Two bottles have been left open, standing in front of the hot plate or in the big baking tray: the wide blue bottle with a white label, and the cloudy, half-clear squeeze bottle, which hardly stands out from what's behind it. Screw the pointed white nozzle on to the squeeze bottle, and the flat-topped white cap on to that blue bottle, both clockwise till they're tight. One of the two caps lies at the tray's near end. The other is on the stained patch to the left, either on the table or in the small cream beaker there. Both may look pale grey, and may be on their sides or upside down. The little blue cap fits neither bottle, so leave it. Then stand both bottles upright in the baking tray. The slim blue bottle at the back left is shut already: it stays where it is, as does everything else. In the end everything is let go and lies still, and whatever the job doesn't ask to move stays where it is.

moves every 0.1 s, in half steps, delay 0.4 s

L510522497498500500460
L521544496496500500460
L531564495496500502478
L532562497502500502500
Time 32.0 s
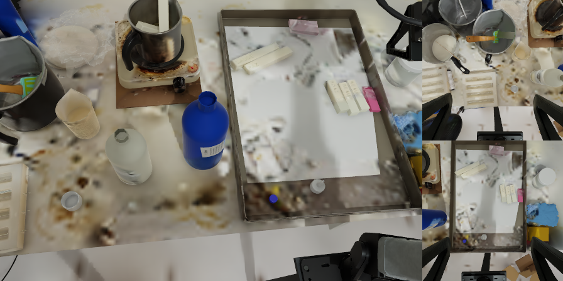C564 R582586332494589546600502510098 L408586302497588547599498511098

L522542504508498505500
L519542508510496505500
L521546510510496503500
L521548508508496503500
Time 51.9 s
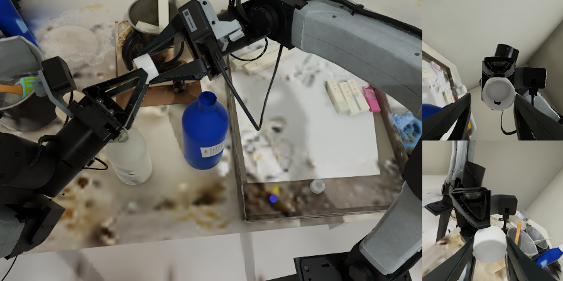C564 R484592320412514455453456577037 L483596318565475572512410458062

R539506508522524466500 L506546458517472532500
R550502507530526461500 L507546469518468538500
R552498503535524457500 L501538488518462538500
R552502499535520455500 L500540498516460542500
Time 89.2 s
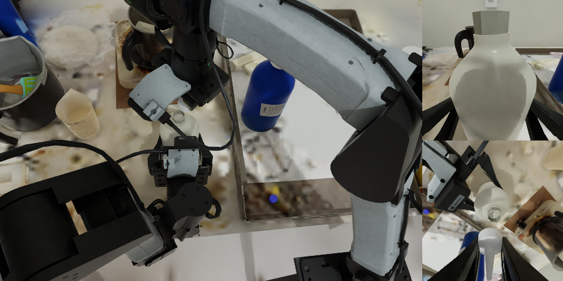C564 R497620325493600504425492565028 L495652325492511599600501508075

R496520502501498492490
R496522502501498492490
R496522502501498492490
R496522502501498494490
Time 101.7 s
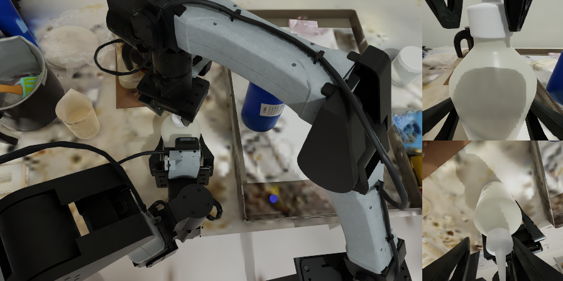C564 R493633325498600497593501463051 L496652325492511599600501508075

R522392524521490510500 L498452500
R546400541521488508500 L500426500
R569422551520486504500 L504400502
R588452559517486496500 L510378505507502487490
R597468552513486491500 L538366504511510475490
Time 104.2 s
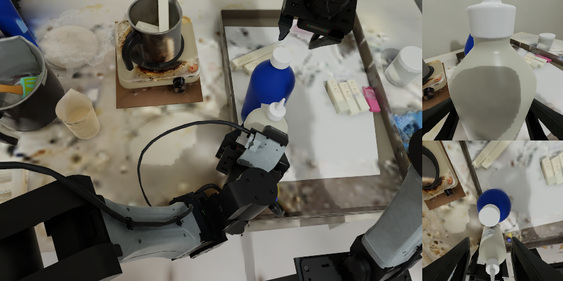C564 R544604349492598518597512480051 L536640321538524589590511459075

R504496498 L531468509512504461490
R506496499 L529450511515502457490
R504498498 L525460509512502463490
L521468508509502469490
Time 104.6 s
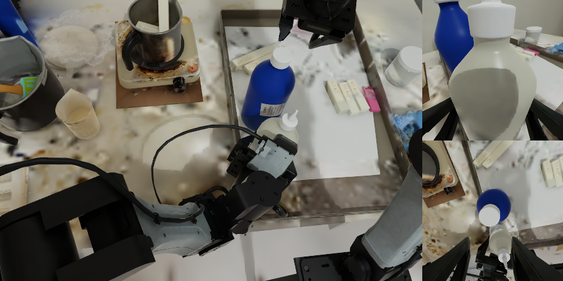C564 R544604349492598518598511484051 L542648320546526585586511451075

L517474506507502473490
L515480506504502478490
L514478505504502480490
L514484503502502484490
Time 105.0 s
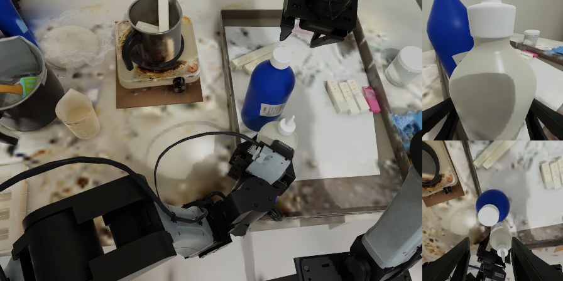C564 R544604349492598519598511486051 L543651321547519586587506451075

L514490503502502484490
L512496503501502486490
L512500503501502488490
L510502503499502490490
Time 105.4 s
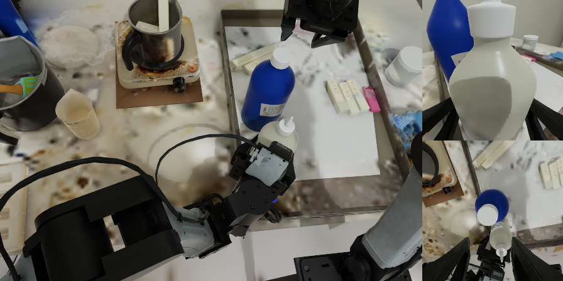C564 R544604349493598519598510486051 L544651321548515586587503451075

L508500503499502492490
L508502501497502494490
L508500501497502494490
L508500501497502494490
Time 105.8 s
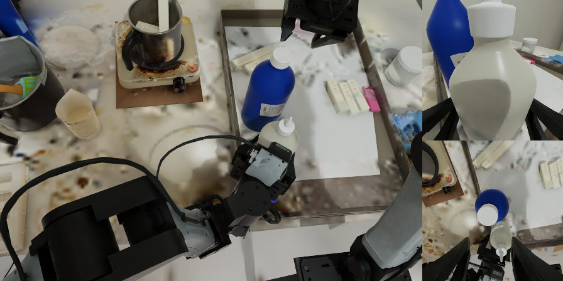C564 R544604349493598519598510486051 L545651321549512587587501451075

L508502501497502494490
L506500501499502494490
L506502501499502494490
L504502498
hold
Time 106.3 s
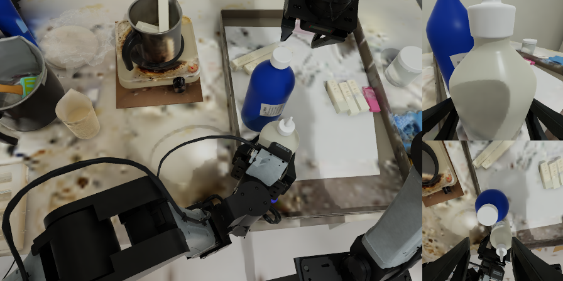C564 R544604349493598519598510486051 L545651321549512587587501451075

hold
hold
hold
hold
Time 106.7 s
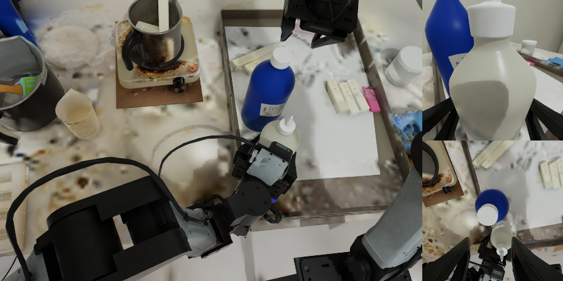C564 R544604349493598519598510486051 L545651322549511587587500451075

L502502496
L502502496
L502502496
L502500496498502502524
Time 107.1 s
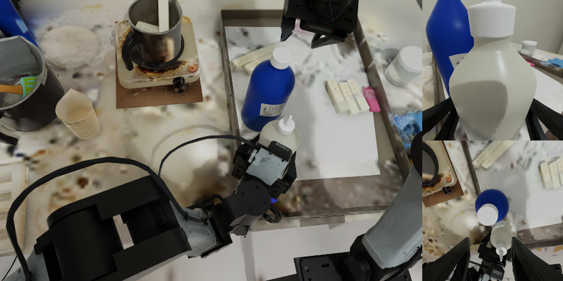C564 R544604349493598519598510486051 L545651322549511587587499451075

L502496496498502502524
L500490500500500500516
L499456506509496493500
L503432512516492486500
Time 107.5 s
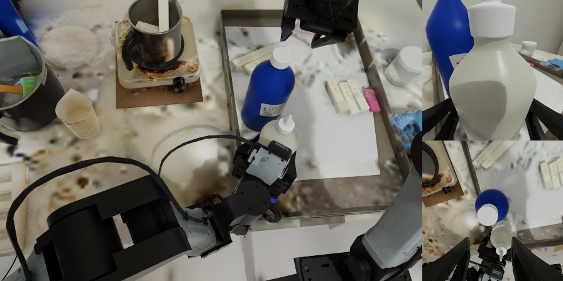C564 R544604349493598519598510486051 L546651322549511586587498451078

L501426512516492484500
L489420493518492484500
L477416471516492484500
L463412452516492484500
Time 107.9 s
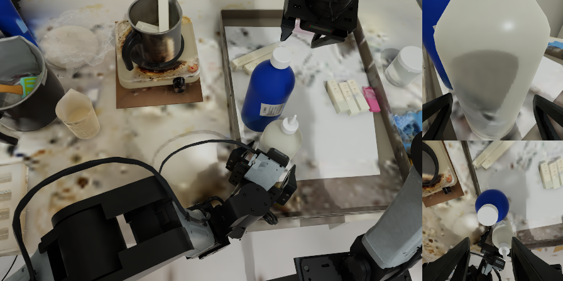C564 R544604349493598519598510486051 L545660320552521583585501447097

L468394442516492480500
L475384447519492476500
L487390472517492474500
L486400482517490476500
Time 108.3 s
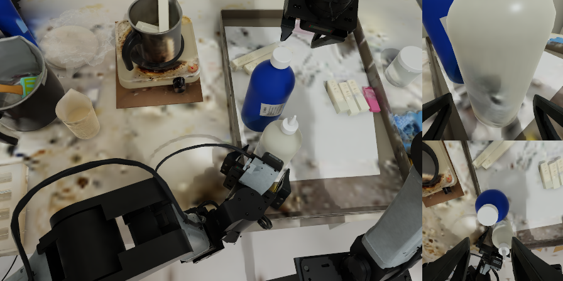C564 R544604349493598519598510486051 L540663315550524583585504448097

L483408486514490477500
L480412482512490479500
L486410482512492477500
L491410487512492477500
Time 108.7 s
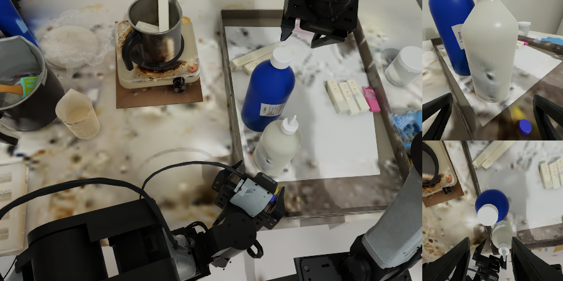C564 R544604349493598519598510486051 L538658307552522583584504446097

L493414491512492477500
L493418493510492479500
L493420493510492479500
L493420493510492479500
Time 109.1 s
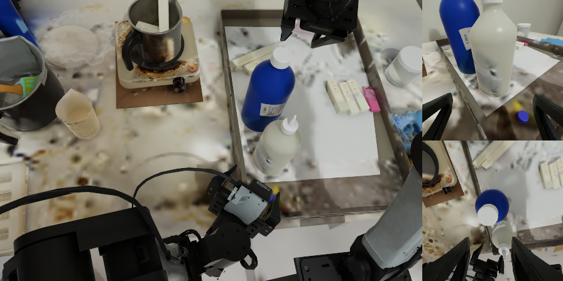C564 R544604349493598519598510486051 L534656303551521584585505447097

L494424495510492479500
L496428500510492479500
L498430504510494479500
L499430506510494479500
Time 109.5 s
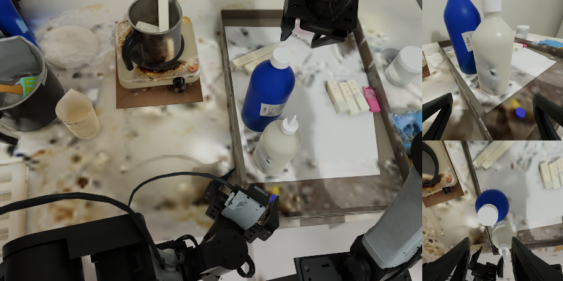C564 R544604349493598519598510486051 L533654301551520584585504448097

L499430506510494479500
L501428506510494479500
L501428506510494479500
L501436506508494481500
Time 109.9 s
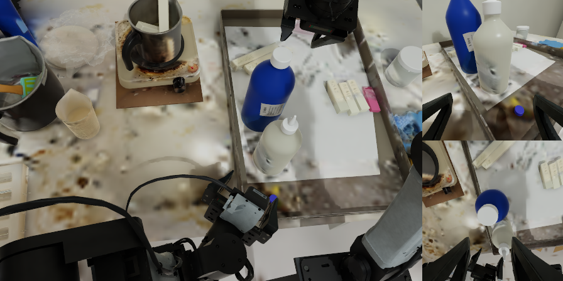C564 R544604349493598519598510486051 L532653299550520584585505448097

L502458504507496487500
L500484502503498494500
hold
L500506498
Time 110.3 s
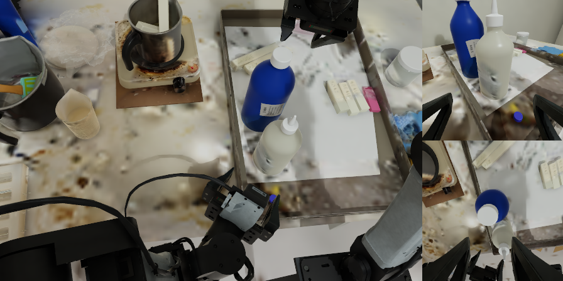C564 R544604349493598519598510486051 L533648300550516585586501449097

L500506498
L502506498
L500506500
L500506500
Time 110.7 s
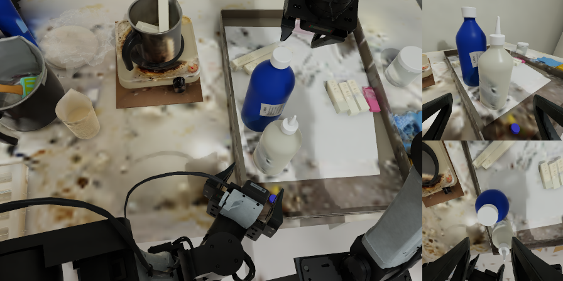C564 R544604349493598519598510486051 L533644300549511586587498450097

L500506500
L500506500
L500506500
L500506500
L500506500
L500506500
L500504500
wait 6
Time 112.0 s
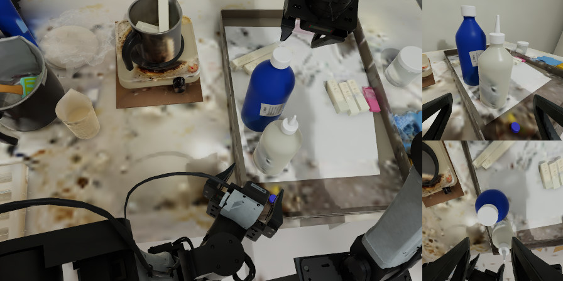C564 R544604349493598519598510486051 L533644300549512586587498450097

hold
hold
hold
hold
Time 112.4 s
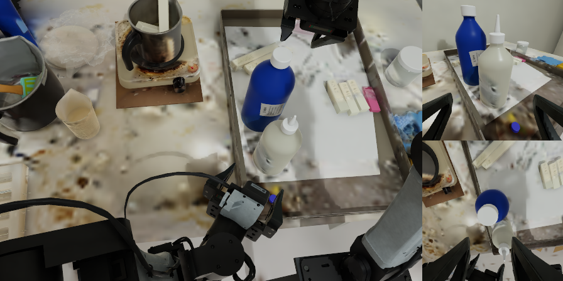C564 R544604349493598519598510486051 L533644300549512586587498450097

done
